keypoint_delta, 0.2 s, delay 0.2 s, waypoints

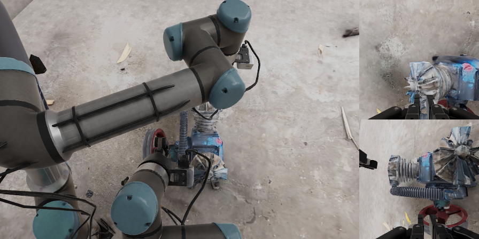R -37 687 345, 13 70 70, -1 71 -71, 13. L 95 681 559, -8 99 12, 0 12 -99, 13. Camera 1011, 0 83 55, 100 0 0

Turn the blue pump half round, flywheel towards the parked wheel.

R500500500499504496500497502 L586551501491498519491496510
